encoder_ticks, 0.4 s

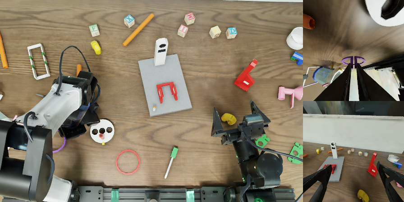R joints 2 1 2 -4 -7 -4, 242 -219 194, 99 16 -6, 16 -98 8, 101. L joints -10 96 52 -65 -22 47, 196 282 55, -24 44 -87, -87 -49 0, 14. Camera 40 33 856, 32 -3 -95, 0 -100 4
2069,2061,2066,2007,1964,1998,101,1933,3144,2637,1304,1792,2579,14

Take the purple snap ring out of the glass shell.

2069,2061,2066,2007,1964,1998,101,1927,3179,2599,1366,1788,2570,0
